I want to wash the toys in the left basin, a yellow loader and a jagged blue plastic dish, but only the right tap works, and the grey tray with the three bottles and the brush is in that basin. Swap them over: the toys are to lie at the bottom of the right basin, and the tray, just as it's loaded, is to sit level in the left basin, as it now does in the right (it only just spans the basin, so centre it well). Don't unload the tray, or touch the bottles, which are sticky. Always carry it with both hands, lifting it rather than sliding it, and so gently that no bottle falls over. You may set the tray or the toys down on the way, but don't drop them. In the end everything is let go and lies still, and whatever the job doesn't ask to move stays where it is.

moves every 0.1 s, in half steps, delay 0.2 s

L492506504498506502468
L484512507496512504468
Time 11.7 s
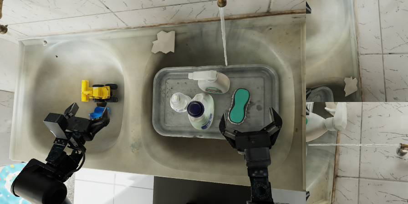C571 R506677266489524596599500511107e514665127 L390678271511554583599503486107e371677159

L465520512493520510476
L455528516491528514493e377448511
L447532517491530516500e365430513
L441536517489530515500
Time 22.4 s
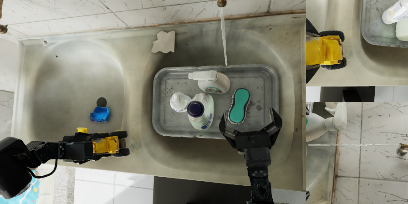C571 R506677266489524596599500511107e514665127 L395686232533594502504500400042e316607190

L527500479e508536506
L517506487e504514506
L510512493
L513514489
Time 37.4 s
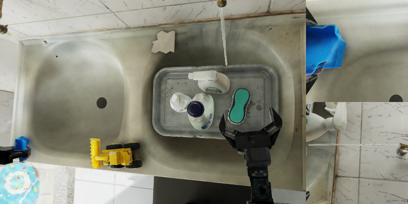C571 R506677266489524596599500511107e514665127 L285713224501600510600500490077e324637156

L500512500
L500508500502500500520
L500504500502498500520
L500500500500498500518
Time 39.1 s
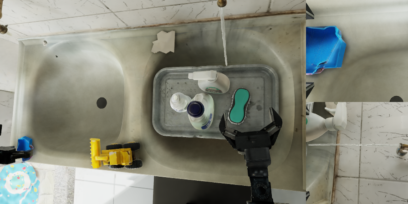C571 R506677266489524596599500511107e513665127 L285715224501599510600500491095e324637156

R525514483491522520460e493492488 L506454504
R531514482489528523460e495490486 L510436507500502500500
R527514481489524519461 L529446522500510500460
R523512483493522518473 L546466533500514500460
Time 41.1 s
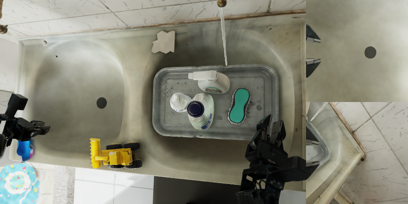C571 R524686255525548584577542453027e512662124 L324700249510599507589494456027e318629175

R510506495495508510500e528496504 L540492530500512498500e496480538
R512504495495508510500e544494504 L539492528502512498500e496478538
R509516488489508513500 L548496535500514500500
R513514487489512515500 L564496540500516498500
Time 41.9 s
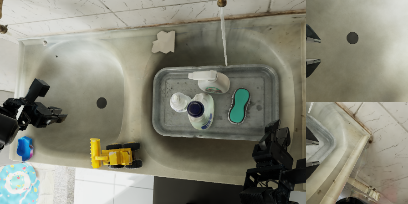C571 R528691251527562574560549437027e521661125 L343699261513599505580492440027e319628191

R508508494493506510500 L543494528502510498500
R506508494493504512500e536492508 L545498526500512498500
R505514490489504517500e543488510 L556502529500514498500
R507518488485504517500 L572506534500516498500
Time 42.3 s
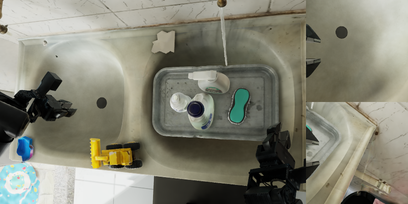C571 R529694248521571567551551431027e526661127 L354700267515599503574491433027e323630200

R506512494491504510500 L547502523500510498500
R506508496493502510500 L547502523500512498500
R502514492489502517500 L554504529500514498500
R507516490487502517500 L572508532500516496500
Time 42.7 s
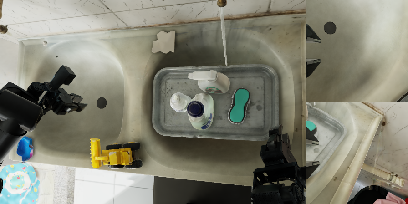C571 R529697247516577562545550426027e531660128 L364701272517599502568490427027e326633207

R506508496493500510500 L545502520500510498500
R504510496493500510500 L545504520500510498500e520492537
R498514494489498517500 L557506527500514500500e528492546
R500516492485498519500 L568504534500516498500
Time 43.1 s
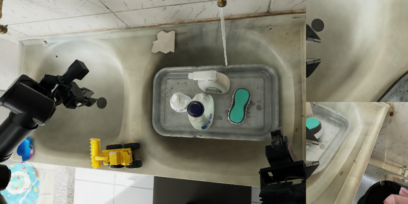C571 R529699245507583556539549422027e534659129 L375702276519598500561488422027e331635215

R504510496491500510500 L547502523502510498500
R502510496493500510500 L545504522502510500500
R496514492489498515500e528490510 L557506527500514500500
R500518492487498517500e535488514 L572508530498518496500
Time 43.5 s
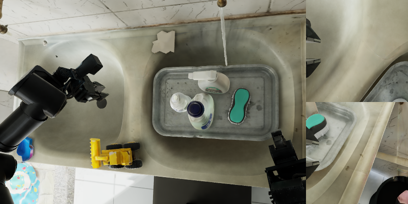C571 R528702243497587549534547419027e537659132 L385703281519598498555488417027e337635222

R504512496491498510500 L543504520500510498500
R504512494491500512500 L543504520500510500500
R498514492489498517500 L555506527500512500500e540488538
R500516492487498517500 L570508530500516498500e550486545
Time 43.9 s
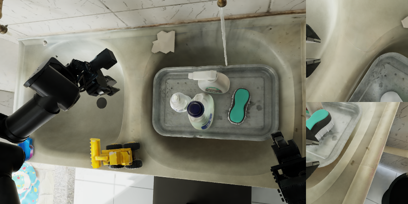C571 R527705241485590542529545415027e542657134 L396705286521598496546487412027e345635230

R504510496491498510500 L541502522502510500500
R502510496491498512500e529484514 L543502520500510498500
R498514492487498517500e535482516 L557506525500514498500
R501520490485498517500 L570508530500516498500
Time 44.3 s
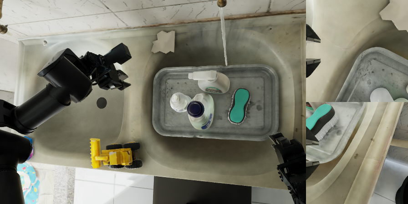C571 R527708240476590536526542413027e545657136 L406706291521597494539486409027e352633236

R500514494491498510500 L543504518500510500500
R500510496494498508500 L541504520500510500500
R496510494491498512500e525484511 L555506527500512498500
R498512494491500512500e529480514 L567508528500514498500
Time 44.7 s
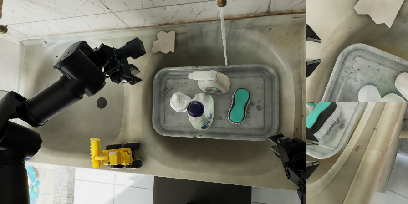C571 R526710239466590529523537410027e549654138 L417708295522597492531485406027e360633241

R502510494494500508500 L543504520500510500500
R500506496 L535504516500508500500
L531504516500508500500
L533504514500508500500
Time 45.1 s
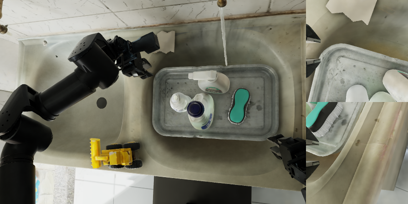C571 R526712238460588524521535409027e553652140 L427709300523597490523485404027e370633245

Re514488503 L525502513502506500500
Re514486503 L520500509
L516500507500504500500
L512500505
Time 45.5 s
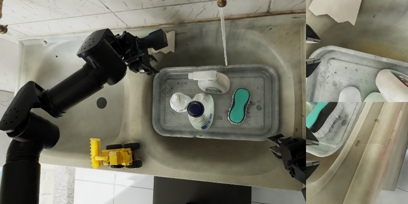C571 R526712238460588525521535409027e554651141 L432710302523597489519485403027e376632246

L510500505
L510500505500504500500
L514500505
L512500507
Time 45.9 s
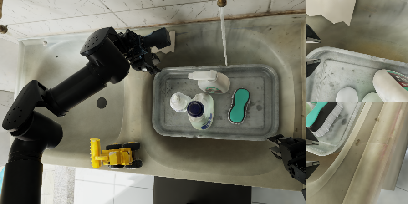C571 R526712238460588524521535409027e555651141 L435710303523597489517484403027e379632247

L510500505
L506500502
Re508492502
Re508492502
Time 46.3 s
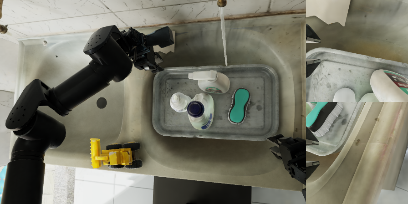C571 R526712238460588524521535409027e555650141 L436710304523597488516484403027e381632247

hold
hold
hold
hold
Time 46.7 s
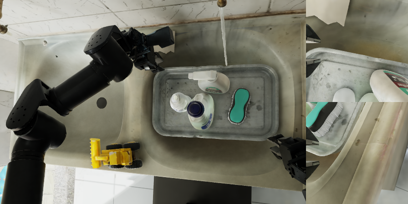C571 R526712238460588524521535409027e556650141 L437710304523597488516484403027e381632247

hold
R498506502 L502508500
R496512504 L504518498
R490526507 L506542494500502500500
R487534511 L508554492
R489524509 L505542490
R489524511 L504532492
